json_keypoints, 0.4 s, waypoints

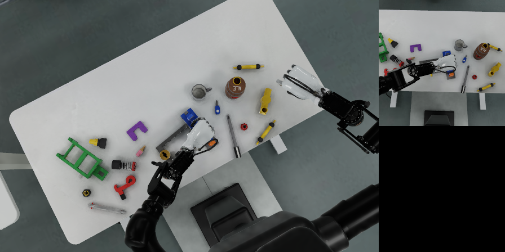R 408 -352 254, 4 37 -93, 93 32 17, 24, tips -67 134 179, -67 174 195, -65 125 143, -84 131 131, -103 137 120. L 424 -55 43, 5 -20 -98, 17 -96 21, 15, tips 39 117 194, 42 167 209, 45 124 155, 66 127 146, 87 134 139. Camera 343 54 1395, 9 -5 -99, -48 -88 0
{"right": {"points": [403.7, -396.3, 365.2, 387.5, -358.7, 250.2, 428.7, -344.4, 257.6], "thumb": [-66.7, 134.3, 178.6], "index": [-67.3, 173.8, 195.1], "middle": [-65.3, 125.0, 142.6], "ring": [-83.9, 131.1, 130.7], "little": [-102.6, 137.3, 119.6]}, "left": {"points": [418.8, -31.0, 160.2, 427.3, -72.1, 46.4, 421.2, -38.1, 39.1], "thumb": [38.7, 116.6, 194.5], "index": [41.8, 166.8, 208.8], "middle": [45.5, 124.2, 154.5], "ring": [66.3, 127.2, 145.6], "little": [86.8, 133.9, 139.2]}}

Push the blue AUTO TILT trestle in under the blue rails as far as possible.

{"right": {"points": [403.6, -396.3, 365.2, 385.2, -359.3, 249.9, 431.0, -343.5, 258.1], "thumb": [-66.6, 135.1, 178.2], "index": [-67.3, 173.6, 195.1]}, "left": {"points": [419.1, -31.2, 160.1, 428.7, -79.9, 47.9, 420.0, -30.5, 37.4]}}
